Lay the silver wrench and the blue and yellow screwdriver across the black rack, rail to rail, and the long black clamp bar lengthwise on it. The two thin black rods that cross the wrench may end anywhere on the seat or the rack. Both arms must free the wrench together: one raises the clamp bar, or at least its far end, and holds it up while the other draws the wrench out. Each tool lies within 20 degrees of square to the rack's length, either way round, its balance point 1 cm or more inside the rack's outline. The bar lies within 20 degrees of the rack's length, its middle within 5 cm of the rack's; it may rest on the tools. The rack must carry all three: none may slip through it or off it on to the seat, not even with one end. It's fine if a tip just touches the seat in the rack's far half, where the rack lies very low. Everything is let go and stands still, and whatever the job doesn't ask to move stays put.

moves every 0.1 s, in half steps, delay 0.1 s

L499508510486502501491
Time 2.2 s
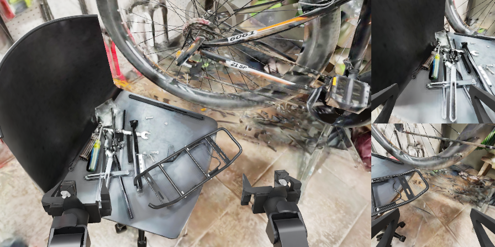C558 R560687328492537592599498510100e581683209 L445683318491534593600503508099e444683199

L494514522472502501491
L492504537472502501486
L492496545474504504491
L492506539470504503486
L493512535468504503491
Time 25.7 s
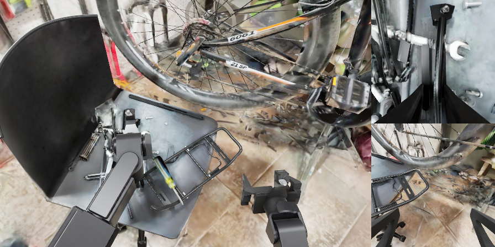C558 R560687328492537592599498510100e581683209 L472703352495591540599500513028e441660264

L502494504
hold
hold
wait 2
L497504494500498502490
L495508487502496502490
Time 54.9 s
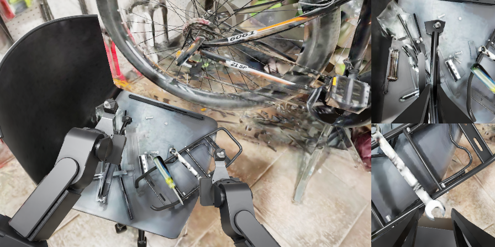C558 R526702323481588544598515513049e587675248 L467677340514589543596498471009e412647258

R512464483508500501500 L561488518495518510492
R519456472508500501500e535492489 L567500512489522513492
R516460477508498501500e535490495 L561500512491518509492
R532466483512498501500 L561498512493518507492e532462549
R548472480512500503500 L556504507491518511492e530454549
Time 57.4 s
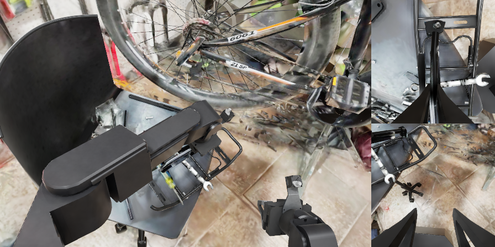C558 R561687308480574565598514513050e620665221 L516689346496599510559510420009e460617293

L515518495498504502492e524494502
L517522490e528494501
L515514493
L514500499
L510498501
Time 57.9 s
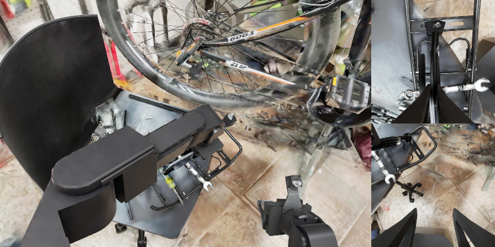C558 R561686308480573565598514513050e620665221 L517693345496600509558510419009e463617293

L510498499
L510498499
L510498499
L510496499
L510496499
L506498501
hold
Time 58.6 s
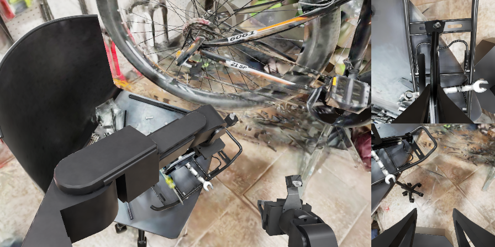C558 R561686309480573565598514513050e620665221 L519692345496599509558510419009e464616293

hold
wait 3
L498506498
L498512498
L496512498
L496516496496498500492
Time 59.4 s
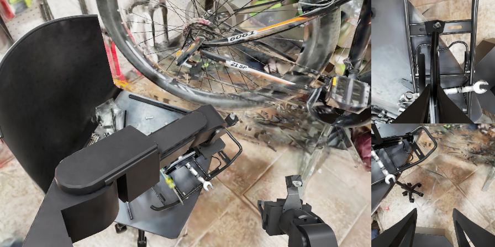C558 R561686309480573565598514513050e620665221 L518693346496599510558510419009e465616293

L499520492
L499522492
L503520490
L503520488
L503522486
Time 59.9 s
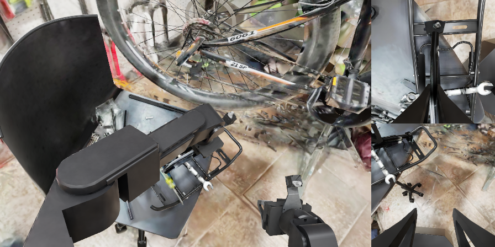C558 R561686309480573565598514513050e620665221 L518693347496599510559511420009e465616293

L503522486
L501522486e502504498
L503522484e502504498
L501516488
L503510490
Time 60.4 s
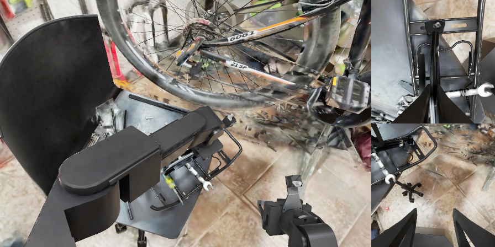C558 R561686309480573565598514513050e620665221 L518695346496600509558510419009e466616293

L503510490
L505508492
L503508492
L503508494
L503506494
L502502496
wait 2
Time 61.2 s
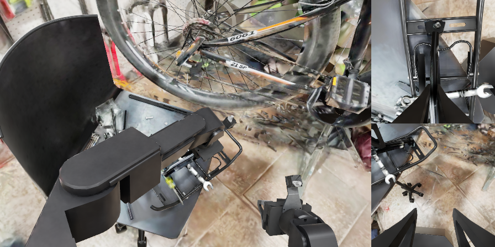C558 R561686309480573565598514513050e620665221 L518696346496600508558509419009e466617293

L498504500500500498492
L500504500
L496506500
L496506500
L498506500
L498506500502500498492
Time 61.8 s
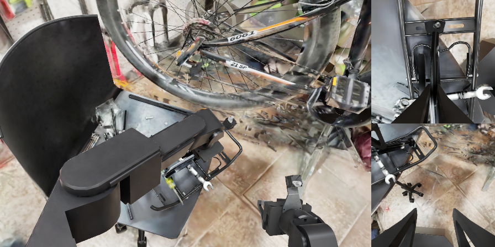C558 R561686309480573565598514513050e620665221 L519697345497600509558509419009e466617293

L498504500
L494502499
L496502500
L496500500
L494500501
L496500500
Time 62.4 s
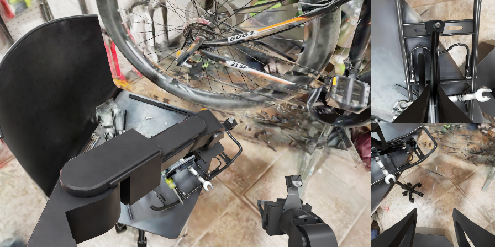C558 R561686309480573565598514513050e620665221 L519697345498600509558509419009e466618293

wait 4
L498502500
L498504500
L498504500
L498504502
L498504502
L498504502
hold
hold
hold
L498502500
L496502500
L498502500
hold
hold
L496502500
hold
hold
L500502498498500500528
L500500498498500500528
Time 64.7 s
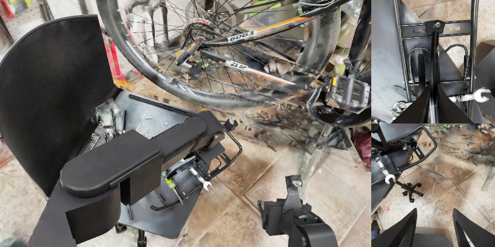C558 R561686309480573565598514513050e620665221 L520697345498600509558509419014e466618293

L500500500500498500522
L504494502502500500505
L504494500
L502494502
L502494502
L502494502
L502494502
L502496500
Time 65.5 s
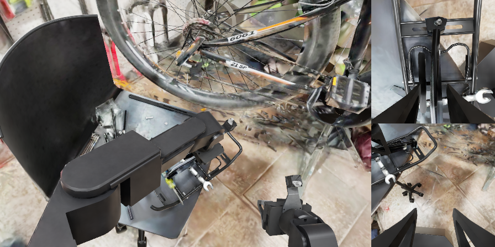C558 R561686309480573565598514513050e620665221 L519698345498600509558509419036e466618293

hold
hold
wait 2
L500492502500500500510
L500484502500500500510
L498470502500500500506
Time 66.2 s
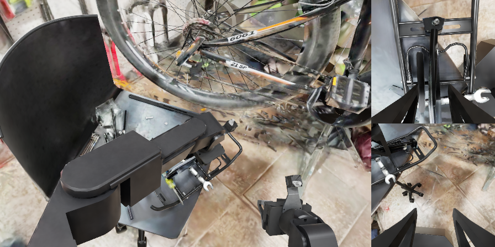C558 R561686309480573565598514513050e620665221 L520698344497600508558508419045e465618293

L493456505
L489436507
L490426503
L471418491
L452416477503502494500
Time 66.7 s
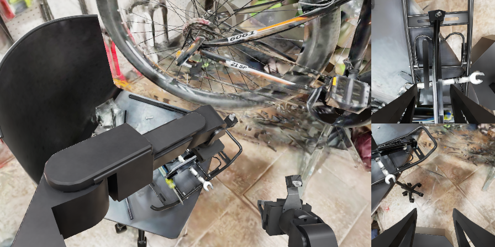C558 R561686309480573565598514513050e620665221 L516686342494599508558510419045e457612294

L432418471503502494500e396440496
L433420470e404432491
L463442486506504501500
L495478489
L505502494
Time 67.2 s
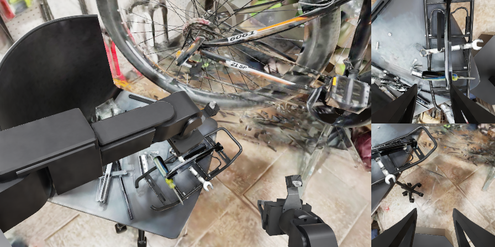C558 R561686309480573565598514513050e620665221 L503671338497599511559510420045e440602293

L507504495
L505504494
L505504494
L504504496
L504504496
L504504496
L502504498
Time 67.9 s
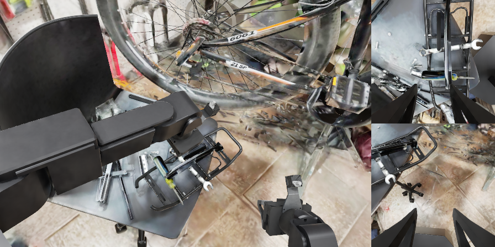C558 R561686309480573565598514513050e620665221 L503671338498599510559510420045e440602293

L500504498
hold
hold
hold
hold
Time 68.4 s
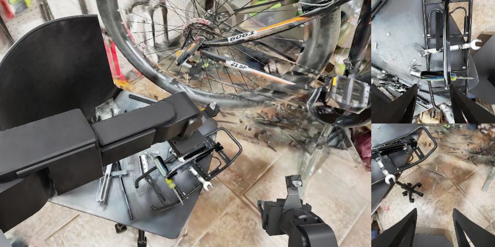C558 R561686309480573565598514513050e620665221 L503671338498599510559510420045e440602293

hold
hold
hold
hold
hold
